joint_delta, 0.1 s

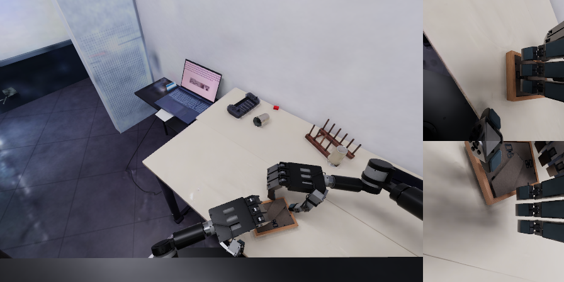R joints 122 -29 -142 -61 -13 -66 63, 380 -289 58, -8 5 -100, -73 -68 3, 58, tips -111 -59 135, -119 -124 137, -95 -144 137, -72 -164 129. L joints -77 -97 -70 64 -123 -40 -22, 263 -128 51, 8 -8 -99, 84 -53 11, 71, tips -112 56 137, -127 135 138, -103 156 138, -78 174 130. Torso joints 55. Base. Camera 40 1 812, 66 -1 -76, 0 -100 1

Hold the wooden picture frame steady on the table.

R500500500501500499500499t500500500i499499500m500499500r500500500 L499500499499500500500499t501500500i501499500m500500500 B500500500
